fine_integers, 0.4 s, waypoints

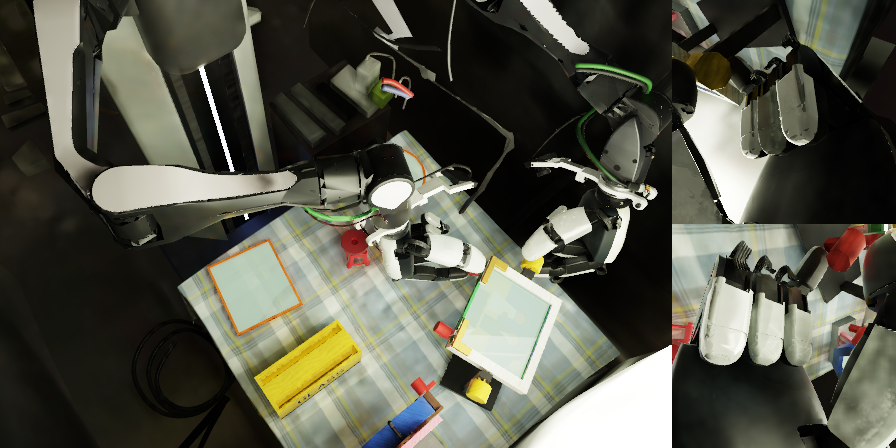R 504 93 129, 95 13 -28, 27 12 96, 30, tips 45 99 67, 46 43 73, 24 75 6, 38 73 -9, 50 73 -26. L 554 179 121, 20 -97 -11, 44 19 -88, 25, tips 38 -97 71, 39 -45 74, 23 -73 11, 38 -72 -3, 48 -73 -18. Camera 631 -245 924, -34 26 -90, 61 79 0
50423,9267,12948,12605,15713,10951,2960,4477,9897,6702,4590,4343,7314,2392,7546,561,3821,7290,-871,4966,7270,-2595,55373,17907,12062,2900,20351,-17268,2489,3845,-9706,7138,3890,-4547,7405,2304,-7279,1139,3811,-7249,-348,4764,-7314,-1826

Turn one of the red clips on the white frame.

50343,9368,12825,13297,15592,11295,382,4488,9165,6509,4553,5101,7072,2393,7546,561,3821,7290,-871,4966,7270,-2595,55166,17795,11962,2912,20359,-17386,0,3843,-9696,7129,3890,-4549,7405,2303,-7279,1138,3811,-7249,-348,4764,-7314,-1826
